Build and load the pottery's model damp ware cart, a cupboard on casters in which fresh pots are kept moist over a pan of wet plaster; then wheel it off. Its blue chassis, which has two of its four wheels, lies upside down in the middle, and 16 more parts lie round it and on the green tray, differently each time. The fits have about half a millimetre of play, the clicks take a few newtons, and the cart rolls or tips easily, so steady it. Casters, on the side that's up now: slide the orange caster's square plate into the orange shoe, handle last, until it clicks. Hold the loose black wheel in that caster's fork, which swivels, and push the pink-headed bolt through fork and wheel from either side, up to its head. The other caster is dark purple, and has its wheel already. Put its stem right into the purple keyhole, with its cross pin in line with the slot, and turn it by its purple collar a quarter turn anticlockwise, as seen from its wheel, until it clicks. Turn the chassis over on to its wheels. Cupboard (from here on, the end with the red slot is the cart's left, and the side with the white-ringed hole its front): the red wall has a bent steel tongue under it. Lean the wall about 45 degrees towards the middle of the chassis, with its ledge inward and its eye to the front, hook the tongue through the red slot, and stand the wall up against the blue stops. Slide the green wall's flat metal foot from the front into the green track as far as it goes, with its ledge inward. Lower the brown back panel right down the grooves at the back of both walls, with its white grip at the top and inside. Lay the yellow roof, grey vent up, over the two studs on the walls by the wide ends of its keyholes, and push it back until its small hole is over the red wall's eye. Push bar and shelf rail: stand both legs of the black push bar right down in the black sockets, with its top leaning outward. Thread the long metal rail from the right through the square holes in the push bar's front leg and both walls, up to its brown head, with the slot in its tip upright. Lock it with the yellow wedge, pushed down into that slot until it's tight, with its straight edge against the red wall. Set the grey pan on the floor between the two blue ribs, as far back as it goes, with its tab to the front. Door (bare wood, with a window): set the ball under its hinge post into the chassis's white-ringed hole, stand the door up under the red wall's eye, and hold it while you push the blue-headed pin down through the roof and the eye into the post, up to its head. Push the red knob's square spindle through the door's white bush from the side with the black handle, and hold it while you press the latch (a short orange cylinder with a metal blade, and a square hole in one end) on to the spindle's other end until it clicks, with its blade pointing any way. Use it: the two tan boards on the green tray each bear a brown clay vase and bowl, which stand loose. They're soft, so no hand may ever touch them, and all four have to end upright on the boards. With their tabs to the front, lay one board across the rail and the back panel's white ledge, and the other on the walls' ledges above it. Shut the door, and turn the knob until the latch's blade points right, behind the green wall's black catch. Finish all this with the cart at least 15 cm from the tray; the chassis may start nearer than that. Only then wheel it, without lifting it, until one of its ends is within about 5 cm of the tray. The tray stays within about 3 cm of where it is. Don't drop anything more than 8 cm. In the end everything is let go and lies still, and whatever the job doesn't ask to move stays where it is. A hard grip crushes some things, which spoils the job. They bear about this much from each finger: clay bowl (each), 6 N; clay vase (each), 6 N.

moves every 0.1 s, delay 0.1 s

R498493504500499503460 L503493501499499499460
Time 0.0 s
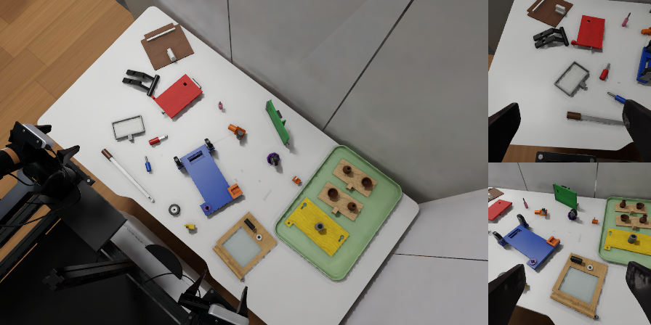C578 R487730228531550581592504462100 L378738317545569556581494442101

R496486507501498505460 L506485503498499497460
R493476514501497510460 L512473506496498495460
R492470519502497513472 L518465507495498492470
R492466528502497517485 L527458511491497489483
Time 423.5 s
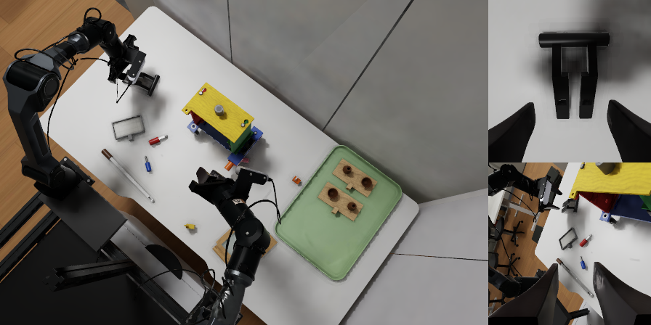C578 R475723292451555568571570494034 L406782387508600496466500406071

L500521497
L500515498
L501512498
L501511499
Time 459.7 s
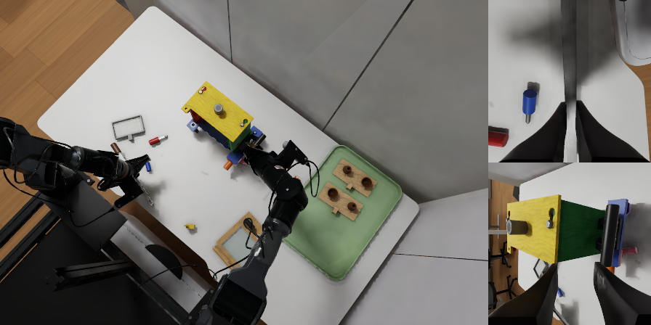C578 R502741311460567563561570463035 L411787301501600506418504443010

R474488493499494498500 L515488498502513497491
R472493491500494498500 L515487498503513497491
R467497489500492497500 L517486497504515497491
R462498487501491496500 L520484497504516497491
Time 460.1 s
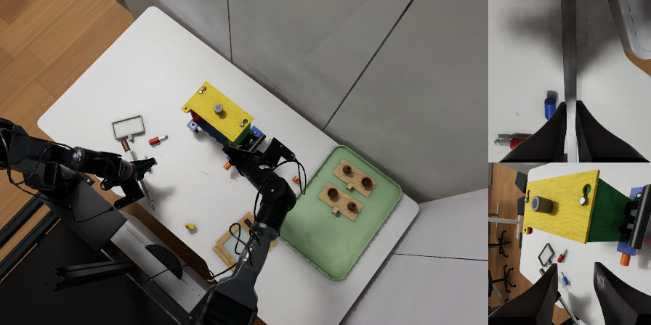C578 R493734309457568560566569469035 L416785300506600507410508456010

R459504486502490495500 L524481496505519496491
R459511486502490495500 L526479495505522495491
R472512491502493496500 L519483496504517496491
R478515498501495497500 L521482495505518496491
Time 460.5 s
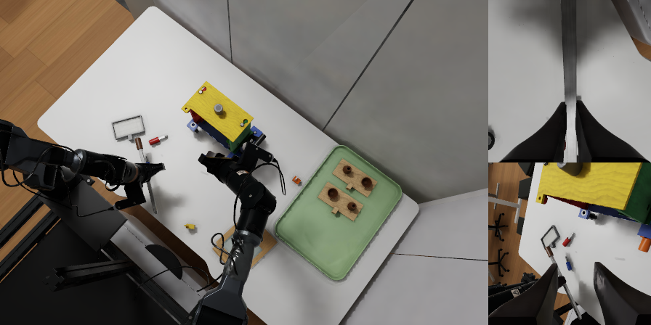C578 R479733304453568556572566479035 L423780299511599509404513473010

R481516503501497498500 L523480494506520496491
R484516506 L528476492507524495491
R488516507 L529475491508525495491
R494514506 L528474491509525495491
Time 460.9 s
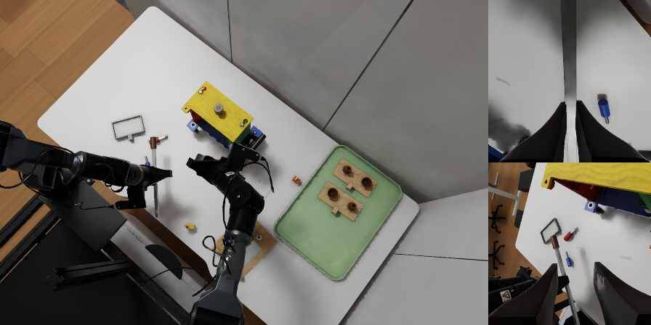C578 R472736303452569554575564485035 L431775297518598510402518494010

R497512504 L527475490509525495491
R499509503 L527475490509525495491
R499509502 L525476490509523495491
R499508502 L517482493507517497491
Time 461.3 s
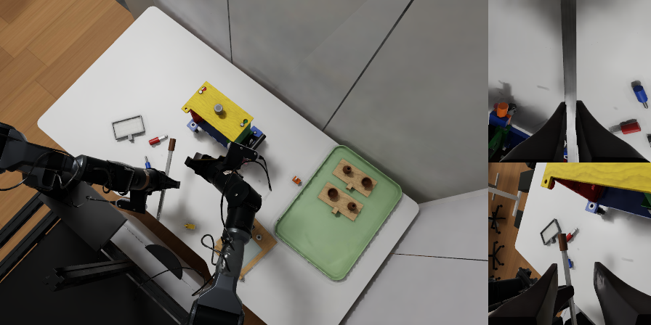C578 R471738305452569555575564486035 L441767293528595512406524525010

R499508501 L514484493507514497491
R499508501 L513485494506513498491
R499508502 L513485494506513497491
R499508502 L512485494506512498491
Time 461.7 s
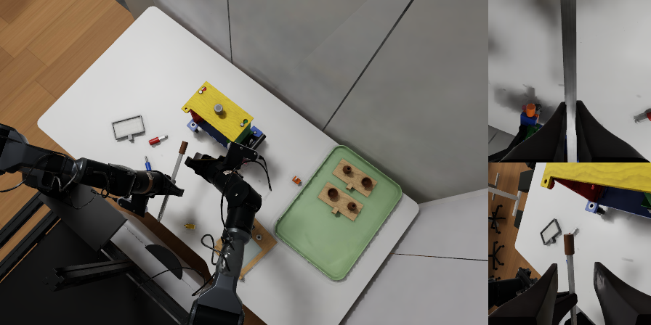C578 R471738305452569555575564486035 L446763291533593513412526540010

R499508501 L510487495505510498491
R499508501 L508489496505508498491
R499508502 L506490497504507498491
R499508501 L506490496504507499491
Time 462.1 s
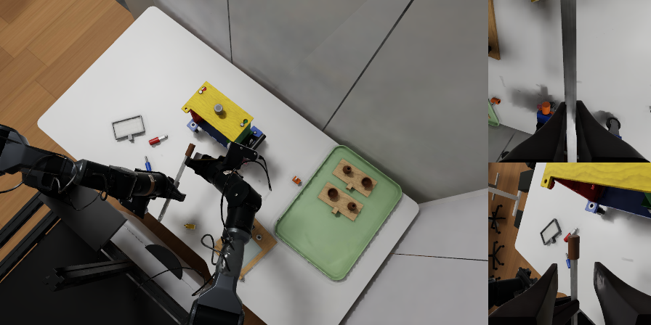C578 R471738305452569555575564486035 L449760290536592513417526549010

R499508501 L507490496504507499491
R499508501 L507490496503506499491
R499508502 L504493498503504499491
R499508501 L502494499502503499491
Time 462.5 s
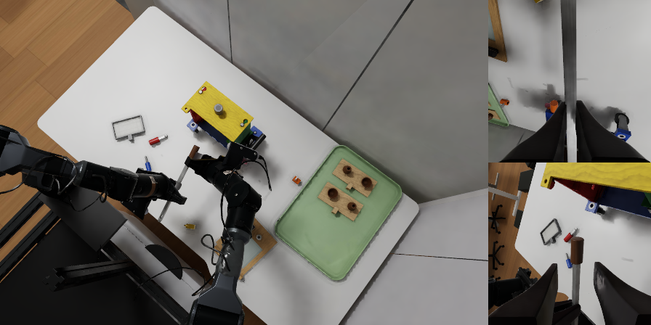C578 R471738305452569555575564486035 L451758289538592513420525554010

R499507501 L501495499
R499506501 L501496500
R499505501 L501496500
R499505501 L501496500
R500506501 L501496500
R500505501 L501496500
R500505501 L501496500
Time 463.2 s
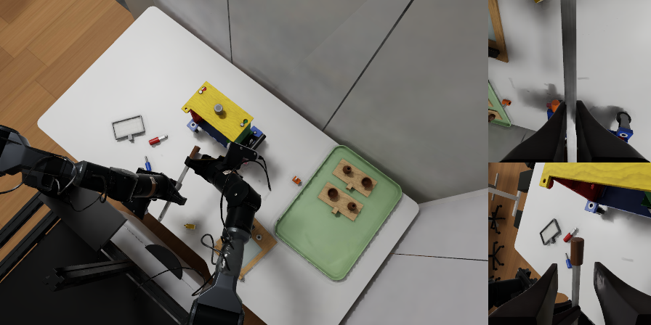C578 R471738305452569555575564485035 L451758289538592513421525556010

R500505501 L501496499
R500505501 L501497499
R500505501 L501497499
R500504501 L500498500
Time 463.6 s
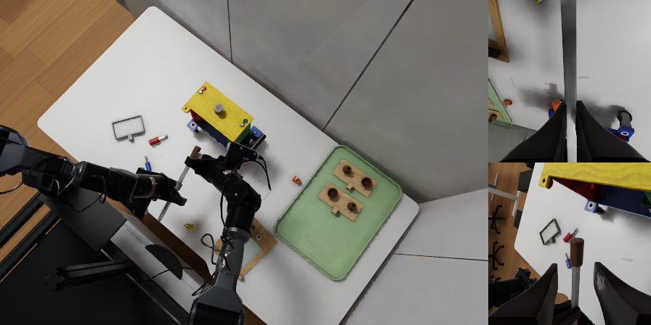C578 R471739305452569554575564485035 L451758289538591514421524557010

R499503500 L500498500
R499502500
hold
hold
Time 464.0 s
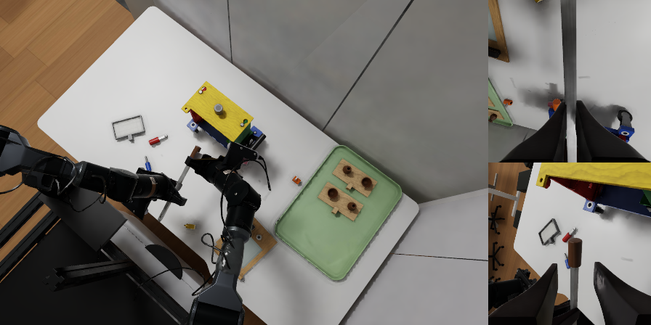C578 R471740305452569554575564484035 L451758289538591514421524557010

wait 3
R496506503
R493510507500501502500
R491514510
R491513510
R493509507
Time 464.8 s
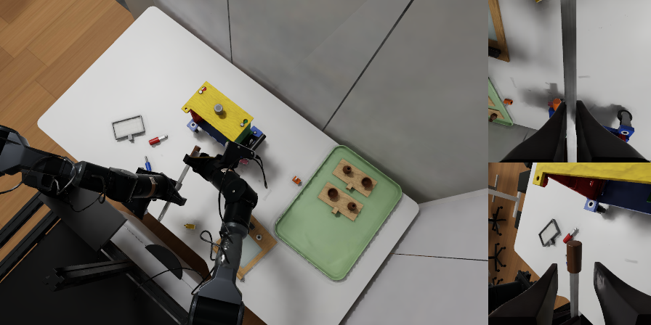C578 R468743307451568554574566483035 L451757289538591514421525557010

R494507506
R495506506
R496506506
R496505506
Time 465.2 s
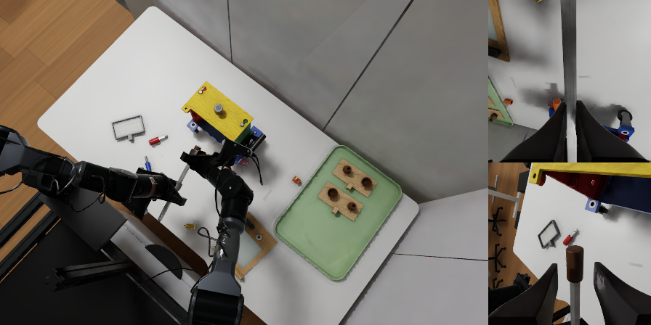C578 R466746309451568554573566483035 L451757289538591514421525557010

R496504506
R496504506
R497502506
R498500505501500500464
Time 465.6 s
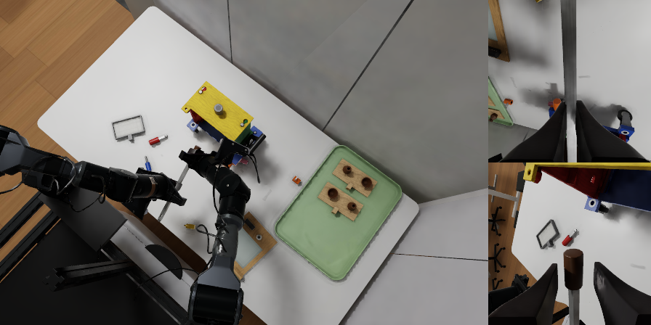C578 R465749310451569554573566482035 L451757289538591514421525557010

R500498503502500500464
R500496503502500500479
R502497502501500500483
R502497502501500500483
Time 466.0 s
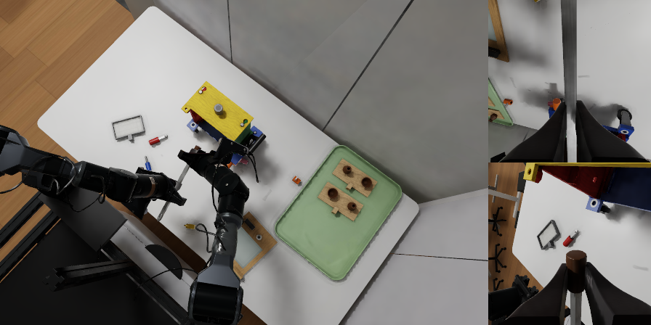C578 R464749311451568554573566483017 L451757289538591514421524557010

R502497502501500500483
R502497502
R502497502
R502497502
R501497502
R501498501
R500498501
R500498501
R500498501
R500497501
R501498501
R500498501
R500498501
R500498501
R500498501
R500498501
R500498501
R501498501
R500498501
R500498501
R500498501
R500498501
R500498501
R501498501
R501498501
hold
L500500500500500500522
L500500500500500500522
L500500500500500500517
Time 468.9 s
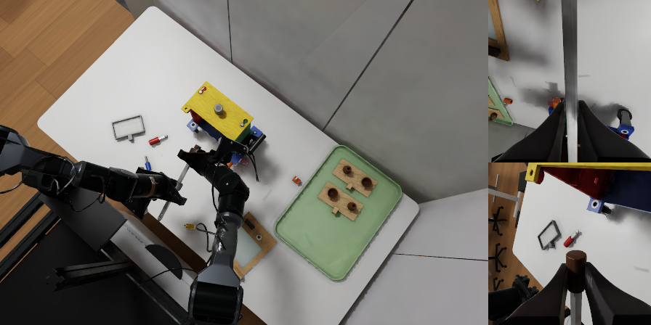C578 R464748311451568555573566484017 L452757289539591514421525557021

hold
R500501498 L498501501
R500501498 L498501501
R500501498 L498501501
R500501498 L498501501
R500501498 L498501501
L498501501
L498501501
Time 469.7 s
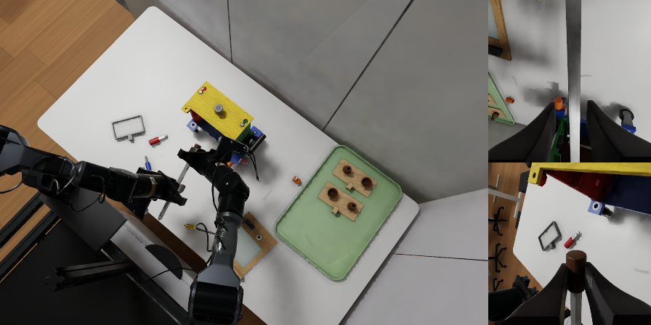C578 R464748312451568555573566484017 L452757289539591514422525557031

hold
hold
hold
hold
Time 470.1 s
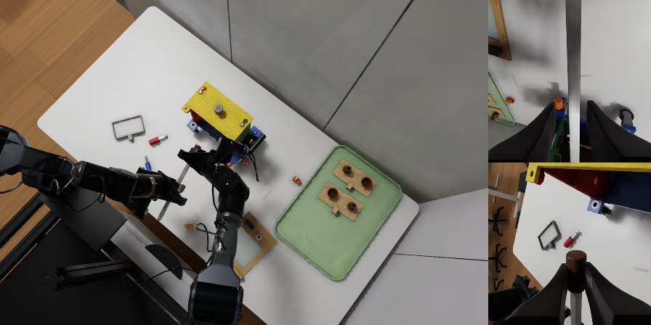C578 R464748311451568555573566483017 L452757289539591514422525557031

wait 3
L497493499
L494487498
R507501497499503499490 L492479498501499500500
R514502494498506499490 L492473498
R523503490496510498490 L495477502502498499517
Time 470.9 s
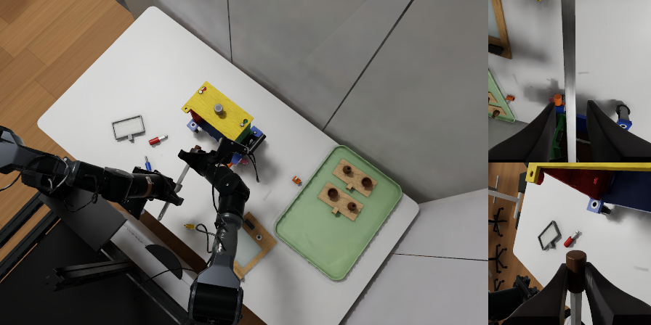C578 R465748311451568555573566482017 L450753289539591515422524557031

R530504488495512497490 L498483506502497499517
R536504484495515497490 L502489510503496499510
R539505481495517496490 L505492512503496498500
R530504486496513497490 L506494511503497498500
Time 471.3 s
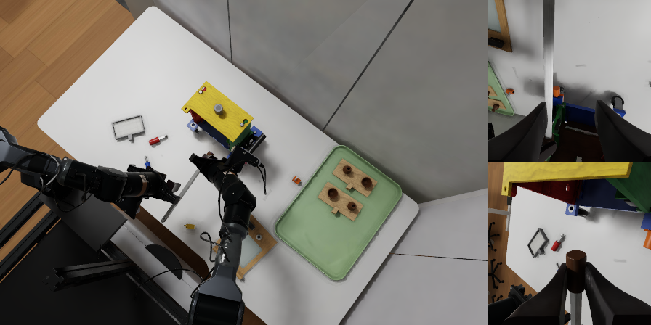C578 R474749306461572557570564468017 L449748290539590518421523556047

R530504485496513497490 L505495510502497498500
R533504483496515497490 L505495510502496499500
R530504483497514497490 L504496509502496499500
R533505482497516497490 L505496510502496499500
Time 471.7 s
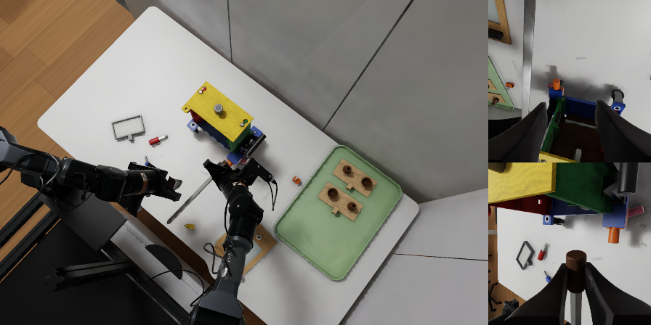C578 R484750300472576559566560454017 L450746292540589520420523556047

R535505480497517496490 L505497510502496499500
R530505483497515497490 L505498510502497499500
R532505482498516497490 L506499510502497499500
R534505481498517497490 L506500511502496499500
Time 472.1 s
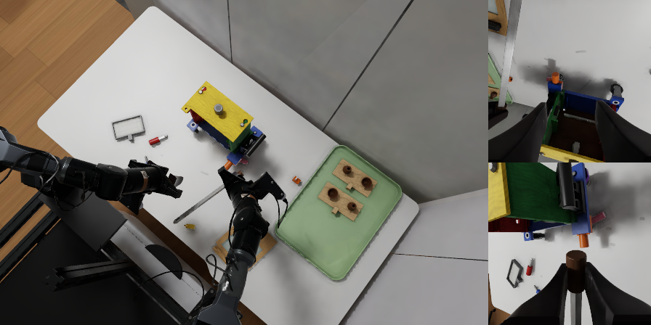C578 R494752294484579560558556441017 L451744294541588523419523554047

R529504484499514497490 L506500510502497499500
R531505483499516496490 L508501513503496499500
R534505480499517496490 L510501515504495499500
R528504484499515497490 L509502514503496499500
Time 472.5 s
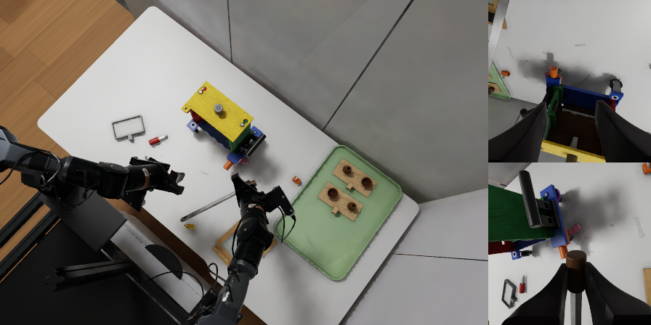C578 R503753287497580560547554430017 L452744296541587526418523553047

R530504482500516497490 L510501517503495499500
R533505480501518496490 L512501520504494499500
R527504485501514497490 L510501517504495499500
R529504484502516496490 L513502520505494498500
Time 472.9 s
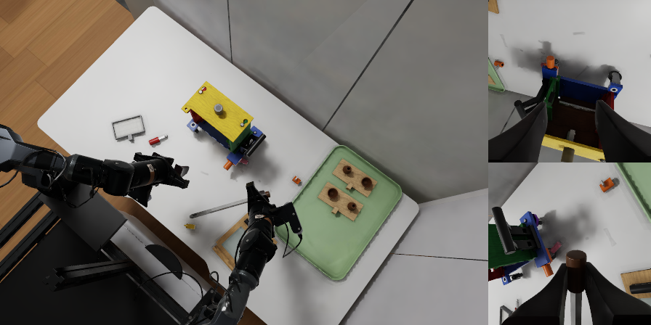C578 R513755281510581558534552422017 L455744301541586530417522551047

R532503482503518496490 L516503523505493498500
R538505479504521496490 L522503529506491496500
R540505479505522496490 L525504531507489496500
R540505482507522495490 L530506526506488494500
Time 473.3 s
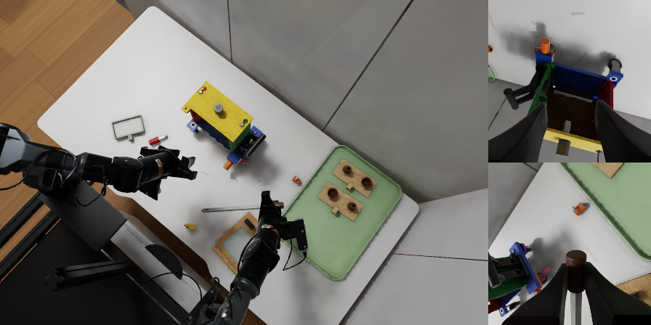C578 R523757274524579556518554417017 L459745308540583538414521546047

R540505484509522495490 L534508519505487493500
R539506489511521496490 L536511510503486491500
R539508493512520497490 L538513504502485490500
R538513500514518498490 L537515496500485490500
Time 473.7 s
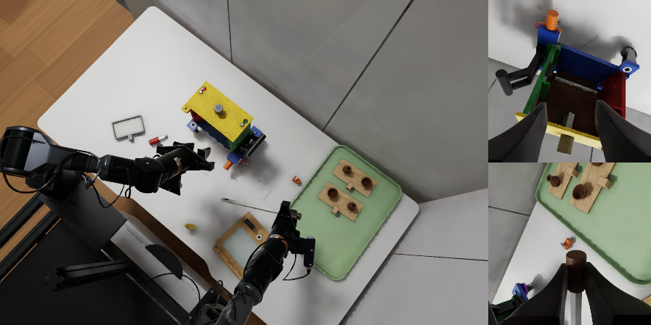C578 R535759268541573555499561421017 L470747313541578548410526535047

R537516505516517500490 L535516488499486490500
R532519511518514501490 L529517483499487490500
R527520515519512502490 L526516481498488490500
R520520517521510504490 L520514482498490491500
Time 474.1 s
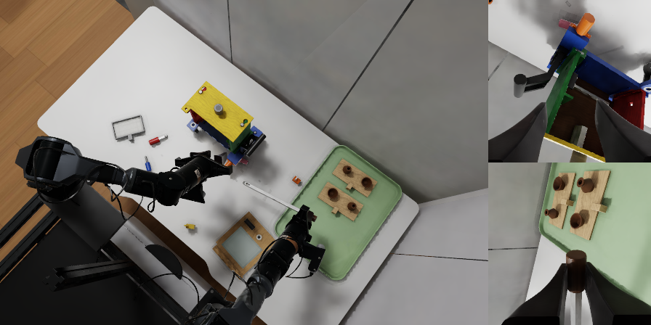C578 R546765268552564557483573434017 L480753309541574554409536521047

R515519518521508505490 L517512484499492492500
R506517520520505505490 L513510488499493494500
R500515521518504505490 L511508490499494495500
R497509515512502503490 L507505495500496497500
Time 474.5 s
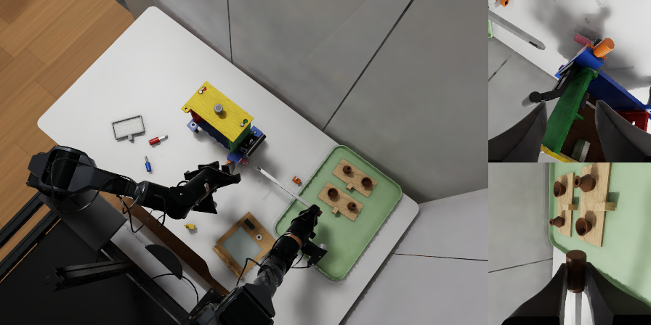C578 R551771273555554563471583453017 L485757303542571556411543513047

R493505514507500502490 L504503497500498498500
R491503513504500501490 L503502499
R490503513 L503502499
R492503511 L503503499501499499500
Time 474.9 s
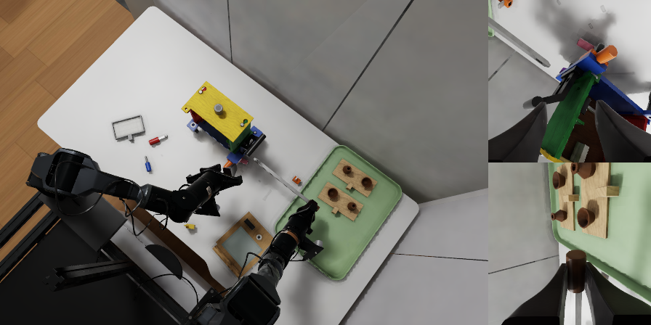C578 R549773277554551566468586460017 L486757302542571556411544511048

R493503510 L503503499
R493502510 L503502499
R493502510 L502502500
R494501509 L502501500
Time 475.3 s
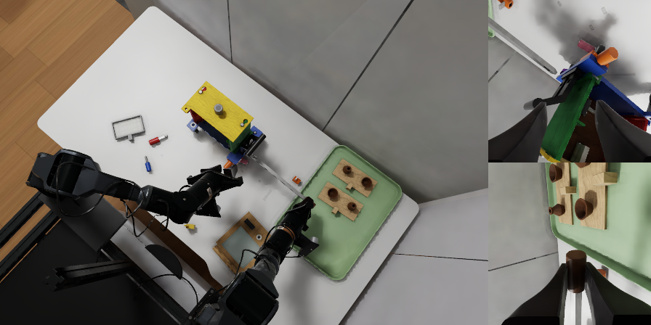C578 R547774279554551566467586461017 L487758301542571557411545511048

R496501508 L502501501
R498500506 L502501501
R499500505 L502502501
R500499505 L502502500
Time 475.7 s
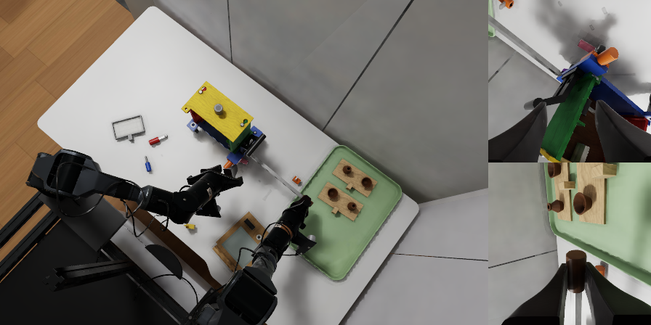C578 R545775280555552566467586461017 L487758301543571557411545511048

R500499504 L502502501
R500499504 L502502501
R500499504 L502501501
R500500504 L502501501
R500500504 L502501501
R500499504 L502501501
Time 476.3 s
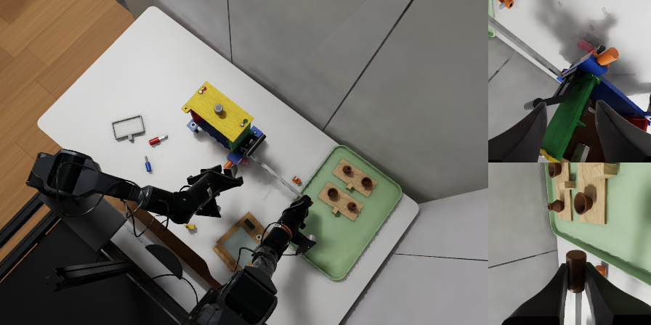C578 R545775280555551566467586461017 L487758301543571557411545511048

R500499504 L502502501
R500499504 L501501500
R500499503
R500499503
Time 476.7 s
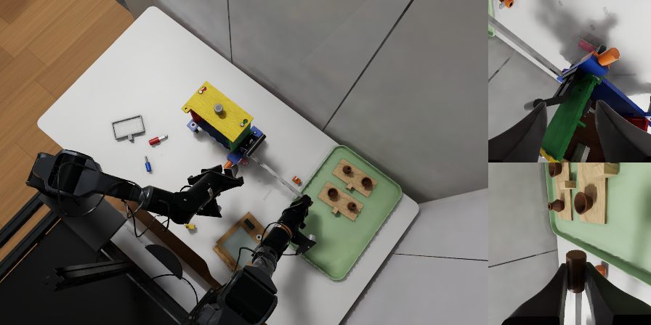C578 R545775280555551566467586461017 L487758301542570557411545511048

R500499503
R500499503
R500499503
R501499502
R501499502
R501499502
R501499502
R501500502
hold
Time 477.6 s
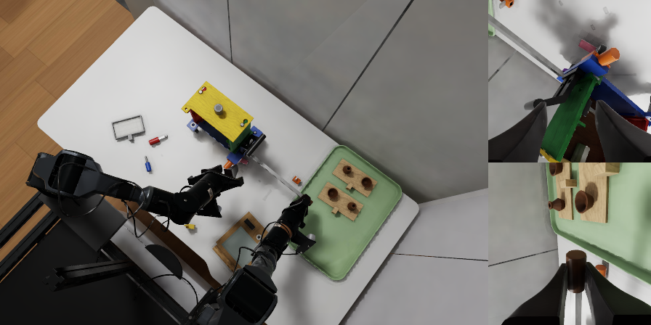C578 R545775281555551567468586461017 L487758301543570557411545511048

hold
hold
hold
R498499502501500500490
R495499504502500499490
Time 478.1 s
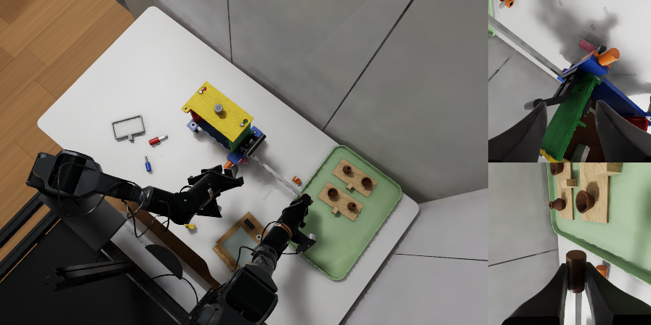C578 R545775281555550567468586461017 L487758301543570557411545511048

R494499505
R494500505
R496501502
R498501500
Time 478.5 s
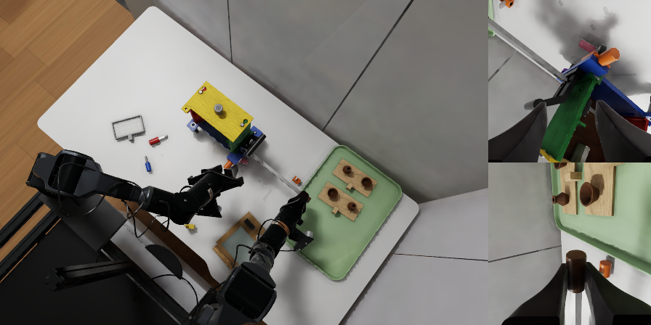C578 R544774283555548568469588463017 L487758301543570557411545511048

hold
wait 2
R498501499
R498502499
R496502501
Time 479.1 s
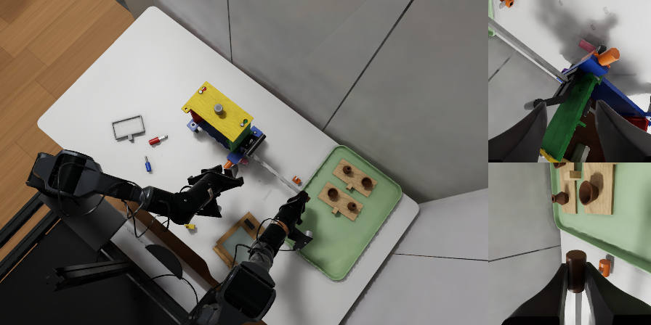C578 R543774284555548568469588463017 L487758301543570557411545511048

R495502502
R493502503
R493502504
R493501504
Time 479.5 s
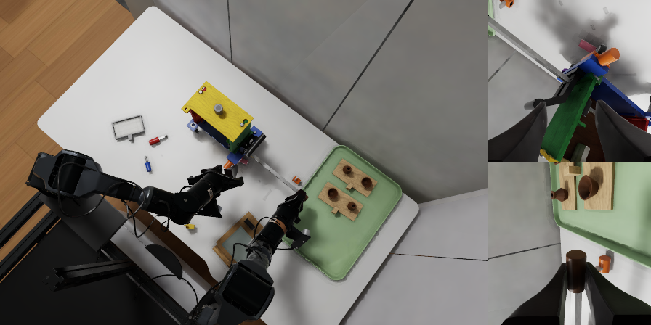C578 R542774285555548568469587462017 L487758301543570557411545511048

R496501502
R496500503
R495500504
R493500506
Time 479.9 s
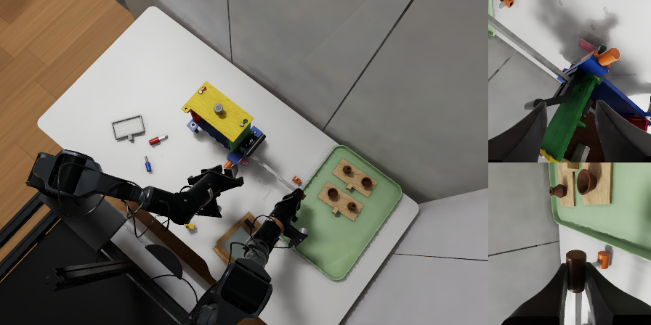C578 R540775286555549568469587462017 L487758301543570557411545511048

R495500504
R496500504
R495500504
R494500506
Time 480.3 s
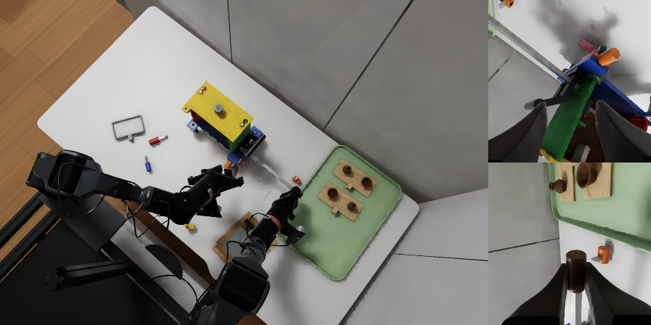C578 R538775287555549568469587462017 L487758301543570557411545511048

R496500504
R496500504
R495500504
R493501506
